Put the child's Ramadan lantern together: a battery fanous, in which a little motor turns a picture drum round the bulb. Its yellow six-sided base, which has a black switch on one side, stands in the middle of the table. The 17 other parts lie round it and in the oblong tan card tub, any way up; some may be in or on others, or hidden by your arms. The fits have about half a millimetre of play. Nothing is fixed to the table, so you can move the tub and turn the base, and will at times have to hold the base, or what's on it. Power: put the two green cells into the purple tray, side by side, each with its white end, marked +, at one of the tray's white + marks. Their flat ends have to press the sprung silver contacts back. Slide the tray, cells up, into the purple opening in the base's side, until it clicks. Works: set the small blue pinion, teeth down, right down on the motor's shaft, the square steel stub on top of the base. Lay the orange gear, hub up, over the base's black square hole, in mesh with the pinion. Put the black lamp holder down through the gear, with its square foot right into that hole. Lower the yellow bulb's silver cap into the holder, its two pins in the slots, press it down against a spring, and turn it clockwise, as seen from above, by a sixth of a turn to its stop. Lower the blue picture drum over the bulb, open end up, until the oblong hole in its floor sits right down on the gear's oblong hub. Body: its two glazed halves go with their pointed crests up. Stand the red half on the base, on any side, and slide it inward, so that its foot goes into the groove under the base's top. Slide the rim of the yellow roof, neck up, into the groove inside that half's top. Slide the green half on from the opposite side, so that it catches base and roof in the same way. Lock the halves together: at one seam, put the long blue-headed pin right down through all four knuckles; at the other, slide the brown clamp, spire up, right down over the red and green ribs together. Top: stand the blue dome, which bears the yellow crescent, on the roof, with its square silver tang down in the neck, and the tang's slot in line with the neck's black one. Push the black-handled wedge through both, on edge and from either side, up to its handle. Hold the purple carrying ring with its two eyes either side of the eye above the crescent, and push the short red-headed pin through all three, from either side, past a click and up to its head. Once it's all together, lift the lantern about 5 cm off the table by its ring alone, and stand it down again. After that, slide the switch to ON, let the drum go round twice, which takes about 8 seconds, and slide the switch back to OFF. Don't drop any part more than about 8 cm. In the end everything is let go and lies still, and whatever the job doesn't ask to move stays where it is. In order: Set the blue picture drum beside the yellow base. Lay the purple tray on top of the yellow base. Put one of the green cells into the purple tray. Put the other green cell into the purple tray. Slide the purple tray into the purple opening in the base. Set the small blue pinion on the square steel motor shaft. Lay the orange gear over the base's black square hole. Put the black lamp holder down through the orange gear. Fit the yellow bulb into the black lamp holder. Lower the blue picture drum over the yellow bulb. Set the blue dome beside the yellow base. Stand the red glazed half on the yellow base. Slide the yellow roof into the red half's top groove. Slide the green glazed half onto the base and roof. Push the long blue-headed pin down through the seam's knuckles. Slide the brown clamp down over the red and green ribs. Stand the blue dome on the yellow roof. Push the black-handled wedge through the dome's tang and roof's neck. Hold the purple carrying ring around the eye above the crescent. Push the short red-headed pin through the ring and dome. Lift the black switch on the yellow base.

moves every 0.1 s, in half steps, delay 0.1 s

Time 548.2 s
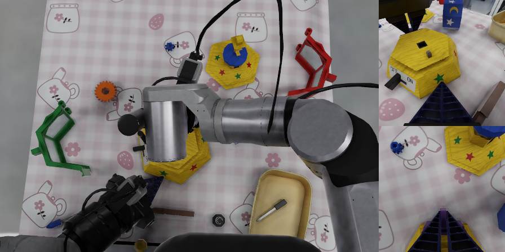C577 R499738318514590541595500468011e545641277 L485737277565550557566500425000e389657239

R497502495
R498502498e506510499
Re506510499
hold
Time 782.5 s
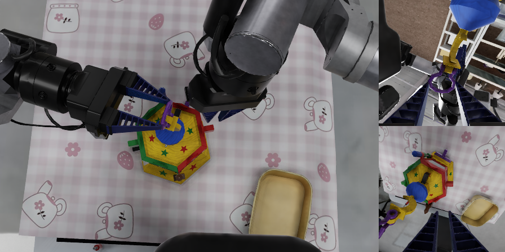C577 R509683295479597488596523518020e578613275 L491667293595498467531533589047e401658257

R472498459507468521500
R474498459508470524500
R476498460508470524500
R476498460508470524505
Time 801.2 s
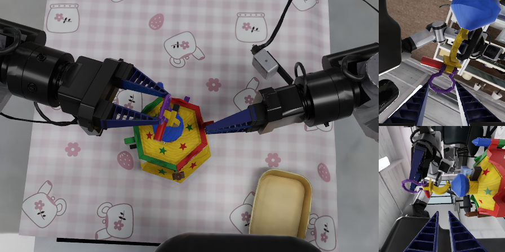C577 R505674290402500481500600498019e598667248 L491657293595500468530535589047e398655256

L500474500
L500478500
L500478500
L500478500
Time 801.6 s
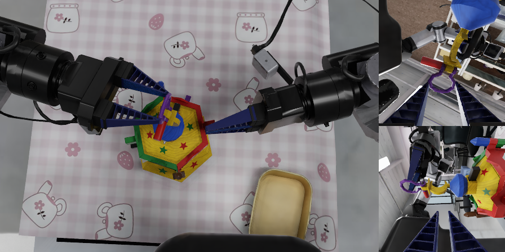C577 R505674290402500481500600498019e598667248 L491656293595500467531535589047e398655256

L500478500
L500478500
L502486500
L502490500
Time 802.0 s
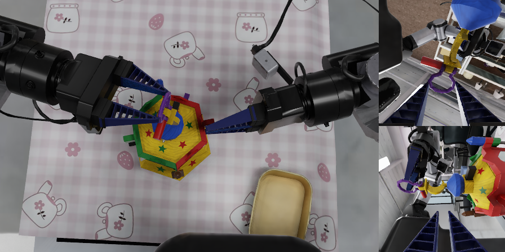C577 R505674290402500481500600498019e598667248 L491654293594499467531534589047e398655256

L500494500
L500494500
L500494500
L500496500
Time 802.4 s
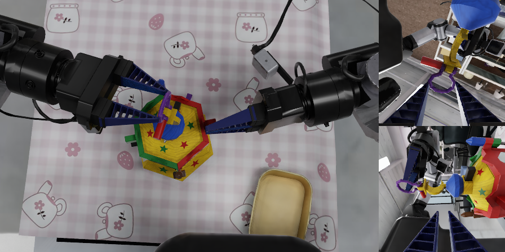C577 R505674290402500481500600498019e598667248 L491654293594499467531534589047e398654257

L500496500
hold
hold
hold
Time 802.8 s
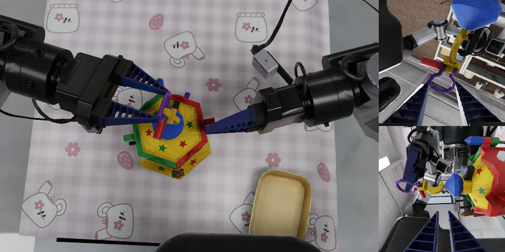C577 R505674290402500481500600498019e598667248 L491654293594498467531534589047e398654257

hold
hold
hold
hold
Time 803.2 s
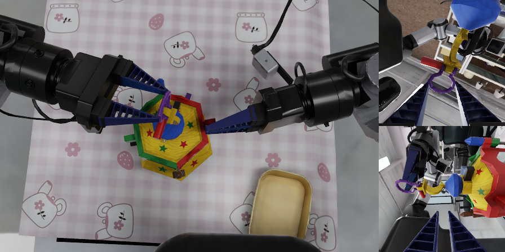C577 R505674290402500481500600498019e598667248 L491653293594498467532534589047e398654257

hold
hold
hold
hold
L500504500
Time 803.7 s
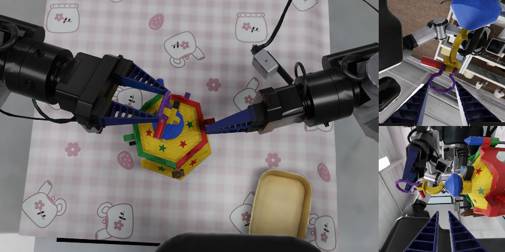C577 R505674290402500481500600498019e598667248 L491653293594498467532534589047e398654257

L500510500
L500524502
L500536502
L500544500
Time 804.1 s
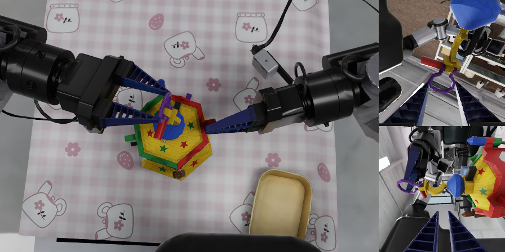C577 R505674290402500481500600498019e598667248 L491655293594497467532533589047e399656257

L500540500
L500530500
L498524500
L498524500
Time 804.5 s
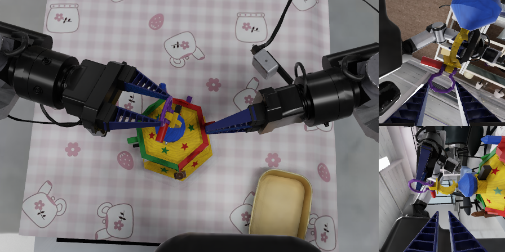C577 R505674290402500481500600498019e598667248 L491661293594497467532533589047e401658256

L500526500e507516495
L500522500e507516495
L498516502
L498512502
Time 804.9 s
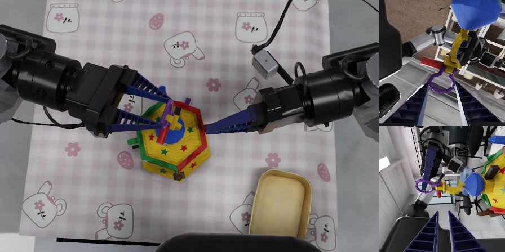C577 R505674290402500481500600498019e598667248 L491665293594497467532533589047e402661256

L498514500
L498516500
L500514500
L500512498
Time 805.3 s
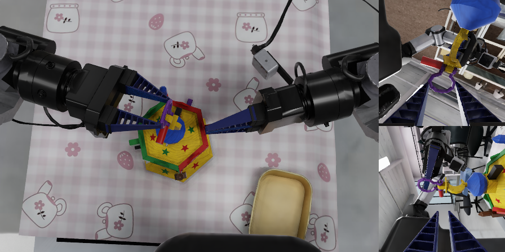C577 R505674290402500481500600498019e598667248 L491666293594497467532533589047e402661256

L500512498
L500510498
L498510498
L498508498
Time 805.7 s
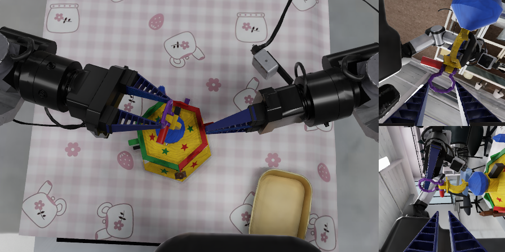C577 R505674290402500481500600498019e598667248 L491666293594497467532533589047e403661256

L498508498
L498508498
L500508498
L500508498
L500508498
L498508498
L498508498
L500506500
L500506500
L500506498
L500506498
L500506498
L500506498
L500506500
L500506500
L500506498
L500506498500500502515
L500506498500500502515
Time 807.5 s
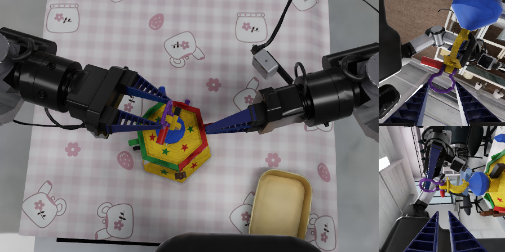C577 R505674290402500481500600498019e598667248 L491667293594497467532533589048e403662256

L498506500500500502512
L498512500
L498512500
L498512502
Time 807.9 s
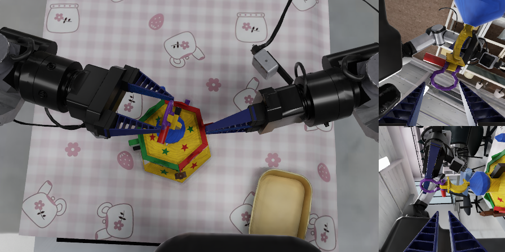C577 R505674290402500481500600498019e598667248 L491666293594496467533533589061e403661256

L500512502
L493514503
L487514504
L478514509
L474512512
L474512512
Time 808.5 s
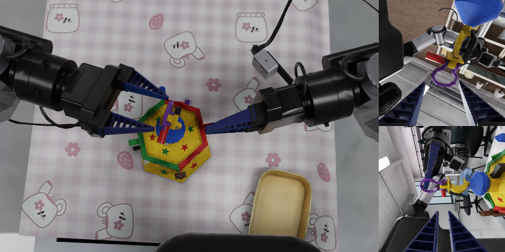C577 R505674290402500481500600498019e598667248 L488666294594496466533533589061e402661256

L480512509
L485514506
L485514506
L487514506
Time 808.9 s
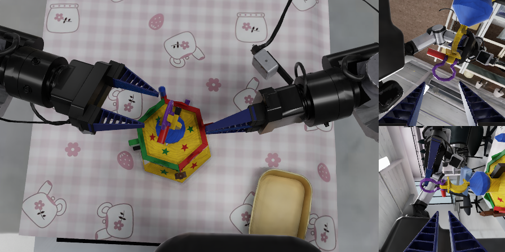C577 R505674290402500481500600498019e598667248 L485666295594496467533533589061e402660257

L489512506
L489512504
L487512504
L489512502
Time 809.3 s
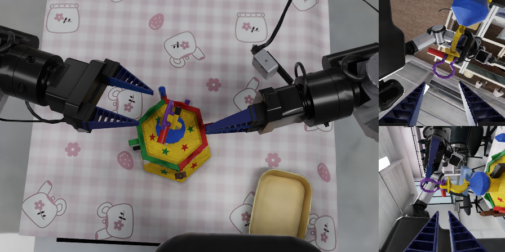C577 R505674290402500481500600498019e598667248 L483666296594496467533533589061e402660257

L495512503
L498512502
L498512500
L498514500
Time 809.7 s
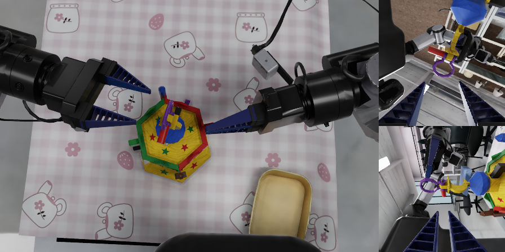C577 R505674290402500481500600498019e598667248 L482666296594497467532533589061e402659257

L498512500
L498512500
L498514500
L498514500
L498514500
L498512500
L498512500
L498512500
L500512500
R505516493 L496520499501498508500
R510530485 L492528499502496512500
R518548477 L486536496505494519500
R521560471 L485542494506494523500
R521560471 L485542492507496521500
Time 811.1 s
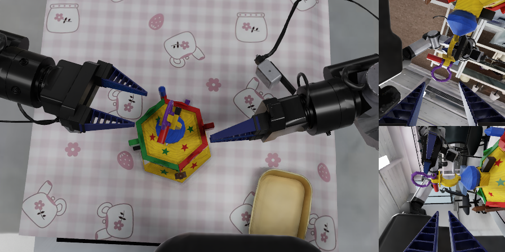C577 R508681286402500481500600499019e599669245 L480670296595506470526533591061e399657255

R521558471 L483544491506494523496
R521560469 L481550491508492526500
R519558471 L481546491506494525500
R516548476 L479552491507494530493
